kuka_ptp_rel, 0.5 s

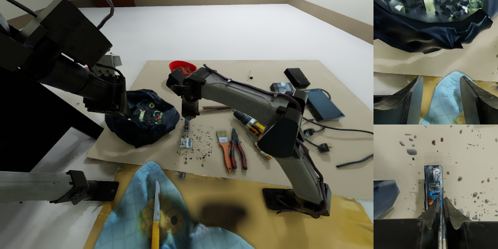R joints 53 142 137 -68 16 50, 334 6 72, 38 5 -92, 1 -100 -5, 4. L joints -43 84 96 -81 -18 -40, 228 228 245, 47 0 -88, 0 -100 0, 42. Camera 15 -2 510, 53 4 -85, 4 -100 -2

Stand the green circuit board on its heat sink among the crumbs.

R: PTP_REL {A1 0.06, A2 0.16, A3 -1.20, A4 1.11, A5 0.21, A6 0.08}
R: GRIP(0.0)
L: PTP_REL {A1 0.02, A2 -0.11, A3 0.09, A4 -0.08, A5 -0.18, A6 0.06}
L: GRIP(42.2)
